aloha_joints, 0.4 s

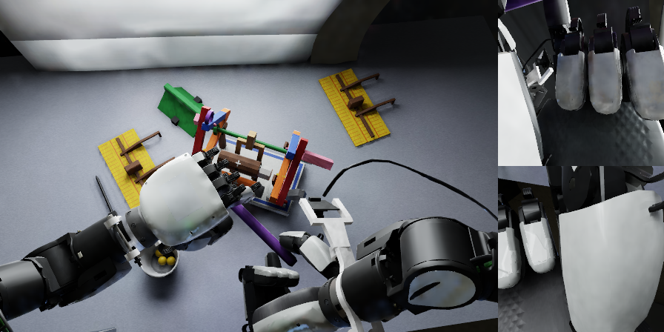R joints -3 -58 27 -155 55 0, 283 -8 184, 66 6 -75, 59 -66 47, 12, tips 23 92 79, 27 57 84, 23 74 8, 40 72 -2, 58 70 -13. L joints 51 -50 46 20 -64 54, 344 48 182, -14 -74 -65, 51 -62 60, 33, tips 34 -101 70, 36 -46 78, 15 -76 6, 30 -74 -6, 46 -72 -18. Camera 166 40 744, 40 -2 -92, -6 -100 0
[0.895, -0.872, 0.809, 0.345, -1.111, 0.950, 0.34, 0.034, -0.101, 0.070, 0.036, -0.046, 0.078, 0.015, -0.076, 0.006, 0.030, -0.074, -0.006, 0.046, -0.072, -0.018, -0.058, -1.014, 0.471, -2.714, 0.966, 0.004, 0.13, 0.023, 0.092, 0.079, 0.027, 0.057, 0.084, 0.023, 0.074, 0.008, 0.040, 0.072, -0.002, 0.058, 0.070, -0.013]

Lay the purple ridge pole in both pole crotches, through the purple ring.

[0.894, -0.883, 0.812, 0.345, -1.100, 0.954, 0.00, 0.034, -0.095, 0.069, 0.036, -0.052, 0.076, 0.015, -0.076, 0.006, 0.030, -0.074, -0.006, 0.046, -0.072, -0.018, -0.058, -1.014, 0.471, -2.714, 0.966, 0.004, 0.00, 0.023, 0.092, 0.079, 0.027, 0.057, 0.084, 0.023, 0.074, 0.008, 0.040, 0.072, -0.002, 0.058, 0.070, -0.013]
